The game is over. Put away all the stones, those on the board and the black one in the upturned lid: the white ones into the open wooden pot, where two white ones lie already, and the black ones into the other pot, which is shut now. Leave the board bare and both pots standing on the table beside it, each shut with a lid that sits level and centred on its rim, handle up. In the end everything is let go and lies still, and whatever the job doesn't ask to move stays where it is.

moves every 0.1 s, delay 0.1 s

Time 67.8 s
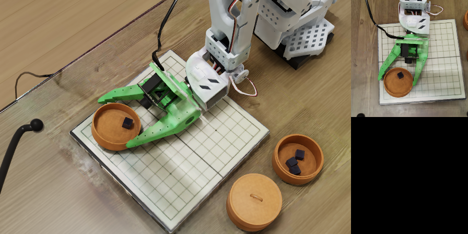C563 R484634308423519438563500422059

R500500500500500500495
R500500500500500500495
R500500500500500500495
R500499500500500500505
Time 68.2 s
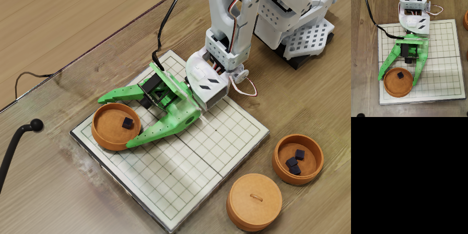C563 R484634308423519438563500422059

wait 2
R501495500
R502491501501500498500
R512490501508496501500
R522491501514492504500
R525493501516490506500
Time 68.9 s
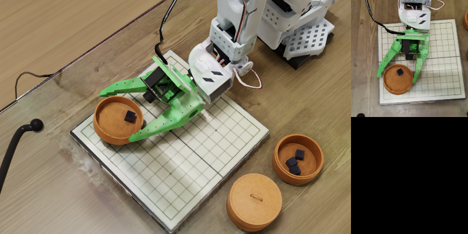C563 R486631308425522438564506424059

R525493501515489507500
R525495501514489506500
R524495500513488506500
R523497499513487507500
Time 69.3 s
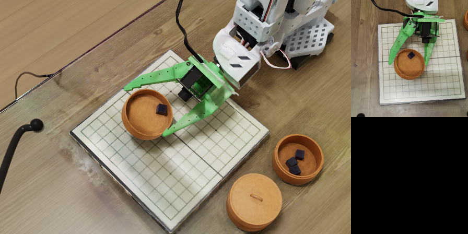C563 R496629309432530433574527438059

R523498499513487507500
R523499499513486507500
R522498498511486507500
R520499498512486504500
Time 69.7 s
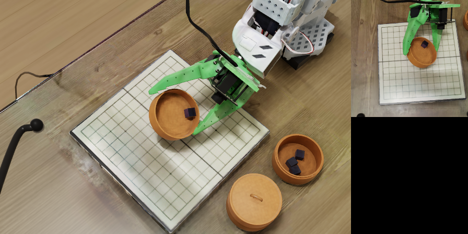C563 R505628309442538428580545459059

R518499498514487502500
R516494495511487504500
R516493494509486506500
R517495495509485506500
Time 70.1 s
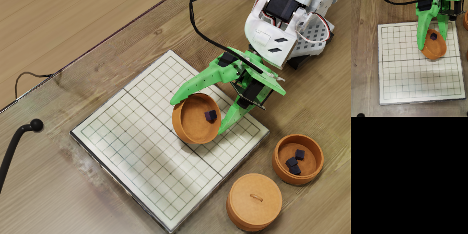C563 R512629308454552428583553485059

R518497495508484507500
R518497494507483508500
R518498495507483508500
R518499495505483508500
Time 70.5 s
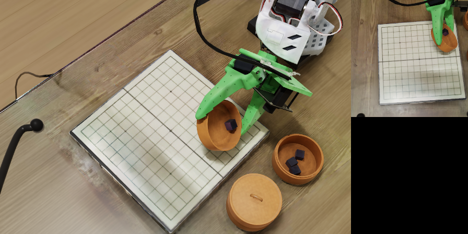C563 R519630307466559427579560512059

R518501495505483508500
R518502495504483508500
R518502494503482508500
R517500494502484508500
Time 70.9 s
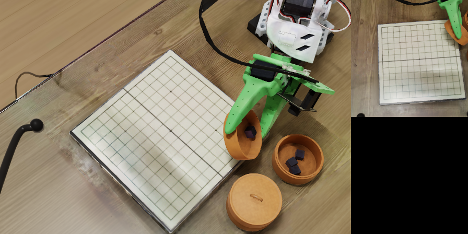C563 R526629305476560424566567533059

R515500495502486507500
R512499495501489506500
R507499497500493503500
R506500498500495503500
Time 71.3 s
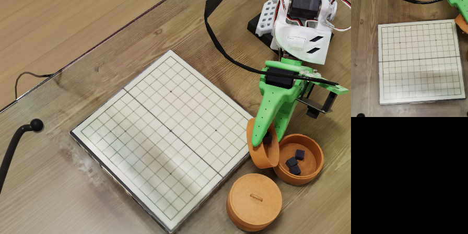C563 R531630303485562423553571546059

R507501498500493504500
R508502498500492504500
R508503499501492504500
R508504499501493504500
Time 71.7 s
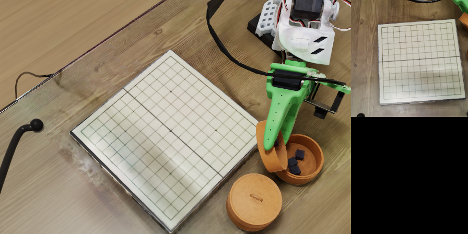C563 R533630302488560421546574549059

R505503499501496502500
R503503501
R501501501
hold
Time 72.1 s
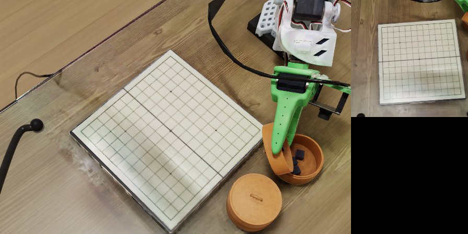C563 R534630302490560421542575551059

hold
hold
hold
hold
